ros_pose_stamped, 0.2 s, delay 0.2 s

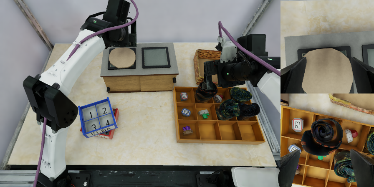R 352 -292 173, 55 12 -82, 18 -98 -2, 87. L 538 85 220, 77 -3 -63, -3 -100 1, 80. Camera -5 -5 709, 50 2 -87, 0 -100 -2
right_pose: {position: {x: 0.3521, y: -0.2922, z: 0.1726}, orientation: {x: -0.951, y: -0.086, z: -0.295, w: 0.035}}
right_gripper: {position: 0.0870}
left_pose: {position: {x: 0.5385, y: 0.0853, z: 0.2202}, orientation: {x: 0.903, y: -0.009, z: 0.429, w: 0.012}}
left_gripper: {position: 0.0801}

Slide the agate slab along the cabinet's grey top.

right_pose: {position: {x: 0.3583, y: -0.2934, z: 0.1551}, orientation: {x: -0.955, y: -0.084, z: -0.284, w: 0.024}}
left_pose: {position: {x: 0.5483, y: 0.0948, z: 0.2081}, orientation: {x: 0.910, y: 0.010, z: 0.415, w: -0.009}}
left_gripper: {position: 0.0799}
